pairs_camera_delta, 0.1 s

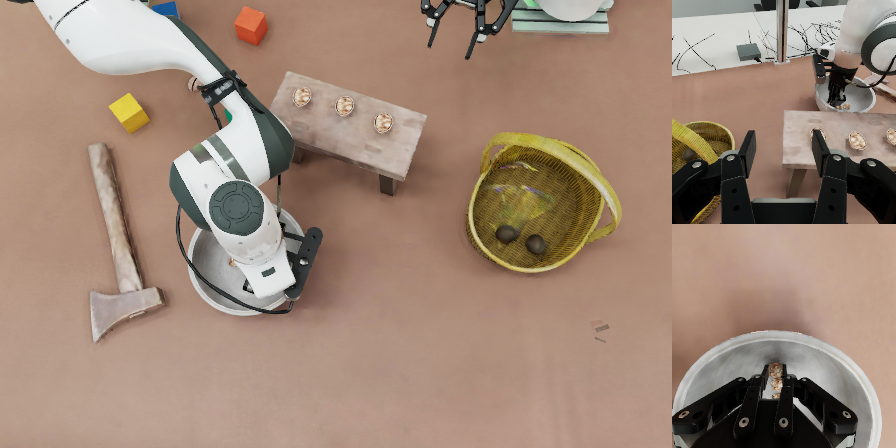R -123 78 1033, 0 28 96, -35 90 -27, 26. L 168 -261 820, -31 93 20, -94 -33 8, 55. Camera 1033, -1 -31 -95

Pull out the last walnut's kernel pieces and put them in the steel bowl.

R: position x=+1 y=+9 z=+2 rotation rx=-1.5 ry=+0.1 rz=-0.1 grip=-26 | L: position x=+4 y=-12 z=+16 rotation rx=+1.1 ry=+2.1 rz=-0.1 grip=-1
